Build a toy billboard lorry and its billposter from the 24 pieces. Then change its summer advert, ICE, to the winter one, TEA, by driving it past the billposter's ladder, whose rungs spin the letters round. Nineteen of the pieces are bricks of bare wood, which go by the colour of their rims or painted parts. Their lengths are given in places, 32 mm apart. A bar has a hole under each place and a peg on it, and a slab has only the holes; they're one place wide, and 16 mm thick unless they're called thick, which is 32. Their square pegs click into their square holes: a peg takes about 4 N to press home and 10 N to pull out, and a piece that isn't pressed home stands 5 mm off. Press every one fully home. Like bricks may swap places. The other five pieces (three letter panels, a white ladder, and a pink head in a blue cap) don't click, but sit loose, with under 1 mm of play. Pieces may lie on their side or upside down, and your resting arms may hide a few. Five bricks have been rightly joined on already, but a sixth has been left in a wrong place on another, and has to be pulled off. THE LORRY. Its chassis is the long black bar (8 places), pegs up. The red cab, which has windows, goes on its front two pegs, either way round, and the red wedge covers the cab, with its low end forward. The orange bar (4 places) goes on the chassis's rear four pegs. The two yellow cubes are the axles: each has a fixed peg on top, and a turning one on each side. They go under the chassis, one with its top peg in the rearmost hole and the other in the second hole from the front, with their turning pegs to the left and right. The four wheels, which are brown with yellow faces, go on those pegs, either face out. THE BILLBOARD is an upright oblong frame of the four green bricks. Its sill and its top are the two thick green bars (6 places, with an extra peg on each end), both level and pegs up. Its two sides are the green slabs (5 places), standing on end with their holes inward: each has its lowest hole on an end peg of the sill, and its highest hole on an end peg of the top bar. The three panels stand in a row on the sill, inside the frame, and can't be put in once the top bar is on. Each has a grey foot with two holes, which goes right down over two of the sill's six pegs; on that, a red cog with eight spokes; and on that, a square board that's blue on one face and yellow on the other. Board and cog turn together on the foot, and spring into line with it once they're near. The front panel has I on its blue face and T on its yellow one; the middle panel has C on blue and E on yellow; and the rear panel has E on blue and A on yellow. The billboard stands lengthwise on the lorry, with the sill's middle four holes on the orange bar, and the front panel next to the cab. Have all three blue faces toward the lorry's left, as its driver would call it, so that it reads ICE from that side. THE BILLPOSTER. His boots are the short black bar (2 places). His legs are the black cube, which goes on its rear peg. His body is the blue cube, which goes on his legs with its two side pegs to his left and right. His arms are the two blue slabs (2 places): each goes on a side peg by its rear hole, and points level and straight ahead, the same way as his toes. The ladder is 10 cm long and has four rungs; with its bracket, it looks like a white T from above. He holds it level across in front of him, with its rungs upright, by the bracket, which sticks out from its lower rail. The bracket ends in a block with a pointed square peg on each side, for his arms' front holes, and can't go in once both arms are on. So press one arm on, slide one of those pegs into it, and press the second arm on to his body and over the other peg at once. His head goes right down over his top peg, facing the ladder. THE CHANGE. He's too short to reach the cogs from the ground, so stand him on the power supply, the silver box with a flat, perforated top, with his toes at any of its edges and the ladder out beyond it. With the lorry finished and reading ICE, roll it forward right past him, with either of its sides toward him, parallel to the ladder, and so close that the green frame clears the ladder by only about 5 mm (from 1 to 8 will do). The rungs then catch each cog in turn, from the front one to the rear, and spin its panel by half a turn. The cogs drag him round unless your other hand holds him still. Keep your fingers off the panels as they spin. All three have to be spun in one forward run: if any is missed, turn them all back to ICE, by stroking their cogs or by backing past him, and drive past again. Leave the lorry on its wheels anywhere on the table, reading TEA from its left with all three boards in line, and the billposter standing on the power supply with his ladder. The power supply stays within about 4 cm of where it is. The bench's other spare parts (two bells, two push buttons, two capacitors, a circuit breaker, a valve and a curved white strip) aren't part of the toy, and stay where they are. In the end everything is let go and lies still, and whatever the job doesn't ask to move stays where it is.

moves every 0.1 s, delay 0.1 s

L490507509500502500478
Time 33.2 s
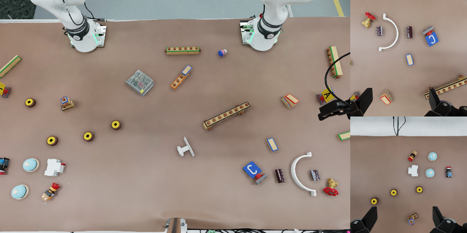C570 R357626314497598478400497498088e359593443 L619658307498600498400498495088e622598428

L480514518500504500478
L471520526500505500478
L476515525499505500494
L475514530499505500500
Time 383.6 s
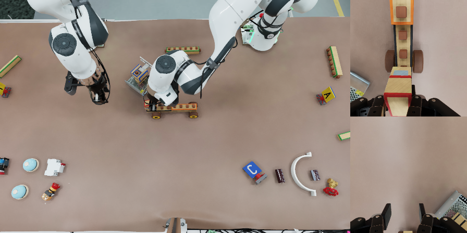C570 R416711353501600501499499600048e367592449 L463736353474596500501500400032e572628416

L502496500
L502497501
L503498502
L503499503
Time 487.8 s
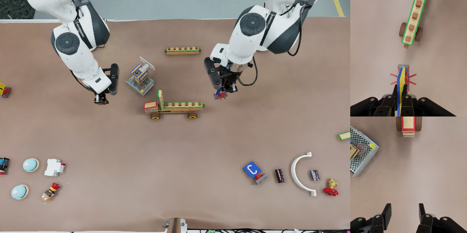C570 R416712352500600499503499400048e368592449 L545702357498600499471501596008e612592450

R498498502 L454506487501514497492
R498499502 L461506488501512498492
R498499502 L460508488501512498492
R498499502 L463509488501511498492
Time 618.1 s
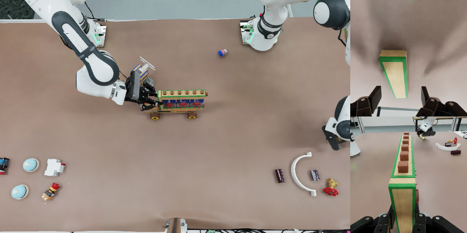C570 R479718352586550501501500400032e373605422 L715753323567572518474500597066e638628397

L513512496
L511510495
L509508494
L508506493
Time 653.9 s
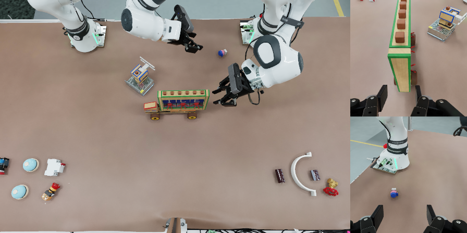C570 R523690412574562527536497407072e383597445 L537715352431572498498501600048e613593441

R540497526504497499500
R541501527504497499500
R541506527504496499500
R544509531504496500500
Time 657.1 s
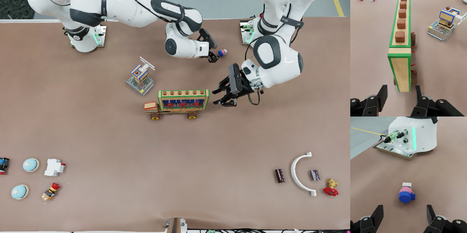C570 R550745438567563539550501413072e416637420 L537715352431572498498501600048e613594441

R511508505
R511505505
R510504505
R510503505
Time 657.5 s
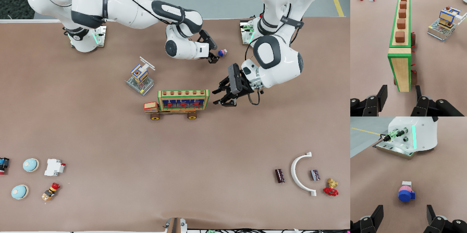C570 R550746438567562540550501413072e416639419 L537715352431572498498501600048e613594441

R510503505
R509504504
R506504503
R504503501
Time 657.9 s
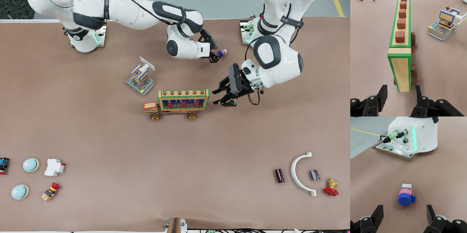C570 R552747439568562540550501413072e417640419 L537715352431572498498501600048e613594441

hold
hold
R499497500
R498497500
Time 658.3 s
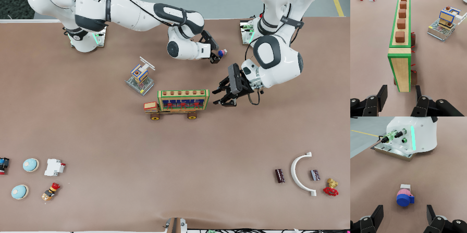C570 R553748439568561540550502413072e418642419 L537715352431572498498501600048e613594441

R497498501
R497499500
R497499500
R497499500
R497499500
R497499500
R505505505499499502500
R511510510499499504500
R516514513499499505500
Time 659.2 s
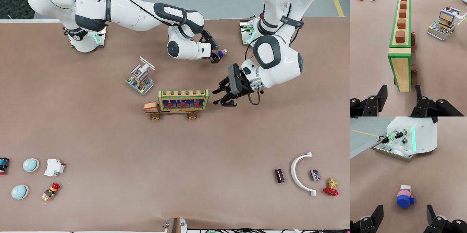C570 R554748439568561540550501413072e418642420 L537715352431572498498501600048e613594441

R516511512500499504500
R517510510
R516509507
R514510504
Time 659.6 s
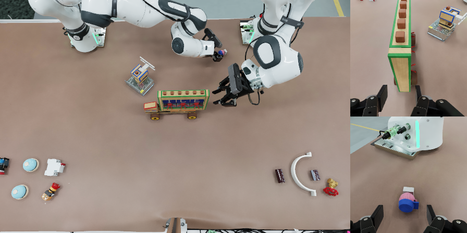C570 R557750443566564539551500414072e422643425 L537715352431572498498501600048e613594441

R514512503503501501500
R513514503503501501500
R514514504503501501500
R514514505503501501500
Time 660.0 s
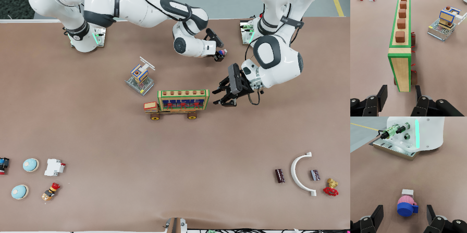C570 R559752444566565539551500414072e424645426 L537715352431572498498501600048e613594441

R514513505
R511510504
R509508503
R507507502
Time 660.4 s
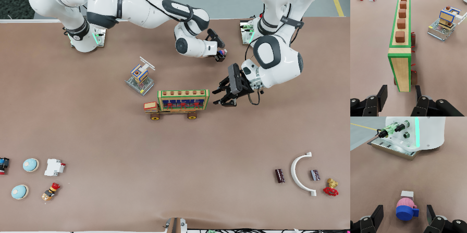C570 R561754445566565539551500414072e425647427 L537715352431572498498501600048e613594441

R506506501
R506506501
R505506501
R504505501
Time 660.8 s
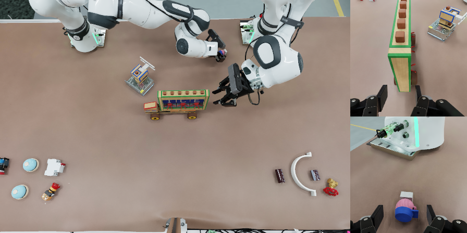C570 R562754445565564540551502414072e426648427 L537715352431572498498501600048e613594441

R503503501
hold
hold
R499498500
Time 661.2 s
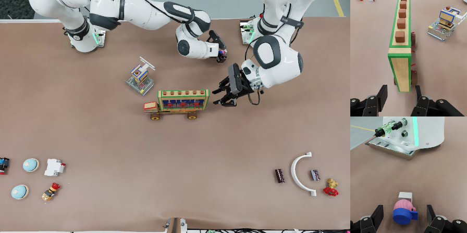C570 R563756445565564540550503414072e427650428 L537715352431572498498501600048e613594441

R498498500
R498498500
R498498500
R498498500
R498498500
R498498500
R498498500
R498498500499499501460
R498498500500499501460
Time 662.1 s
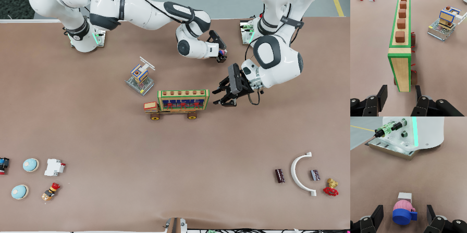C570 R563756445565564540551502414072e427650428 L537715352431572498498501600048e613594441

R498499500500500501460
R498500500500500501460
R498501501499500501460
R497502501499500501463
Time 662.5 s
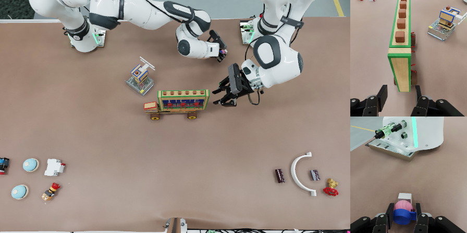C570 R563755445565564540551503414038e427649428 L537715352431572498498501600048e613594441

R498501501499500500463
R498502501500500500463
R498502501
R498502500
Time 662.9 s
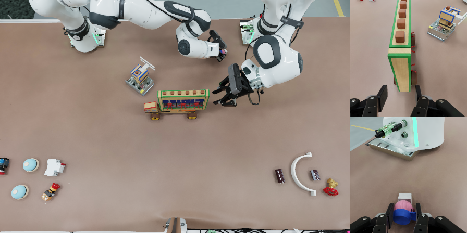C570 R563755445565565540551503414038e427649428 L537715352431572498498501600048e613594441

R498502500
R498502500
R498501500
R498501500
R498501500
R498501500
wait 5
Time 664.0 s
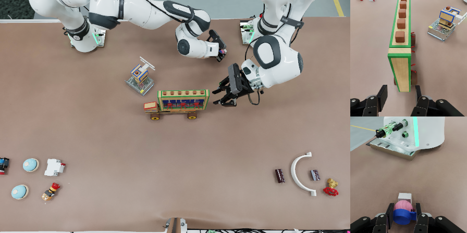C570 R562755446565564540551503414038e427649428 L537715352431572498498501600048e613594441

hold
R501488499
R500475499499500500490
R492463496494497503490
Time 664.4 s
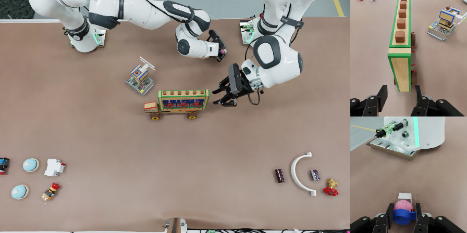C570 R562755446565565540551503414038e426647429 L537715352431572498498501600048e613594441

R486452492489495505490
R485455492489495506490
R479454493486494509490
R475455493484492511490
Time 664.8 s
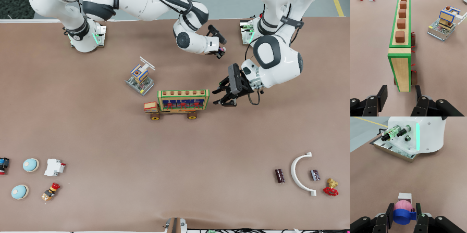C570 R558745442561571536555496416038e423637432 L537715352431572498498501600048e613594441

R479463495486493510490
R478460494486492511490
R476458494485491511490
R480464495487493510490
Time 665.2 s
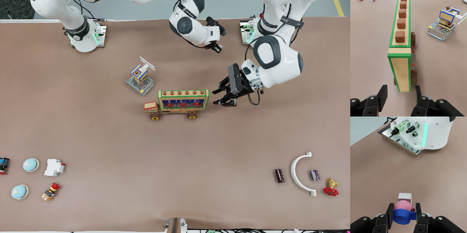C570 R550736440550581530563489423038e419624440 L537715352431572498498501600048e613594441

R479460494486492510490
R477458494485491511490
R482462495488492510490
R479459494487492510490
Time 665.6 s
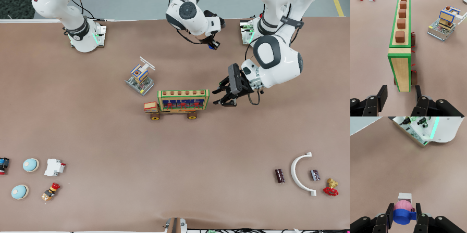C570 R543728437539589522571486431038e415616446 L537715352431572498498501600048e613594441

R477458492486490511490
R480464494487492509490
R477464492487490508490
R472465490486487508490
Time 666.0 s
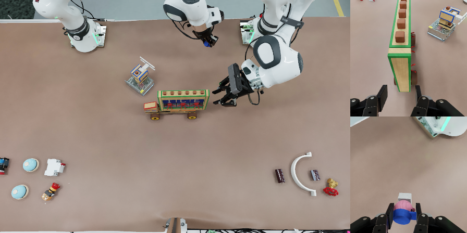C570 R536722434530594517579486440038e411611449 L537715352431572498498501600048e613594441

R475469491488489507490
R471471489488486506490
R468472486488483505490
R471476488490484504490
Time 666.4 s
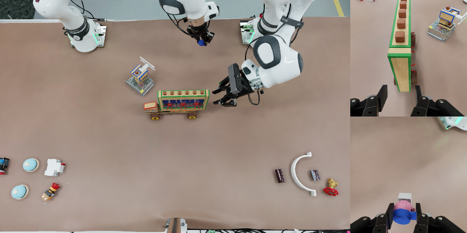C570 R527717431521597510586486452038e405607451 L537715352431572498498501600048e613594441

R467479486490483502490
R464481483490482501490
R467482484491483500490
R465482482491482500490
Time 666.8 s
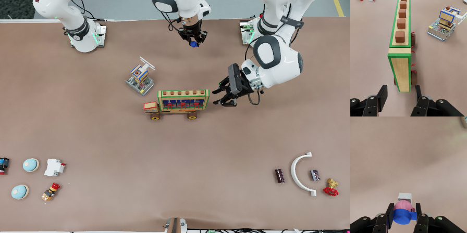C570 R515715426516599506595486471038e398602453 L537715352431572498498501600048e613594441

R465482481491481499490
R471482483492483498490
R470483483491482498490
R468483482491481498490
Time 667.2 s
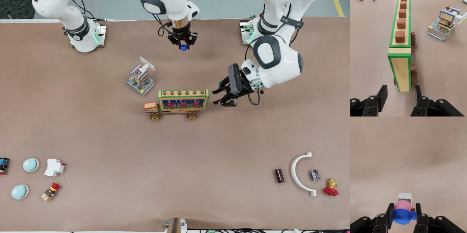C570 R503715422514599504598486489038e391598454 L537715352431572498498501600048e613594441

R473483484491483498490
R471482483491482498490
R469481481491480498490
R474481483492482498490
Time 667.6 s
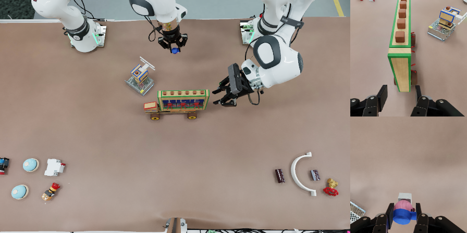C570 R493715418513599502599487506038e385595456 L537715352431572498498501600048e613594441

R471481481491482498490
R470481479490481498490
R475481481490483498490
R472481480488482497490
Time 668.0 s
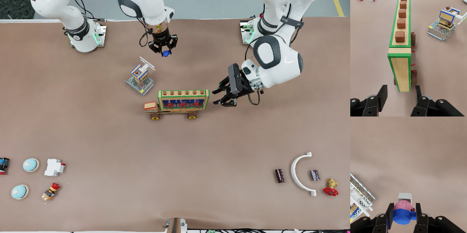C570 R481716414513599499596488525038e377593458 L537715352431572498498501600048e613594441

R471480479487481496490
R477480482488484496490
R474480480486484496490
R472479479484482495490
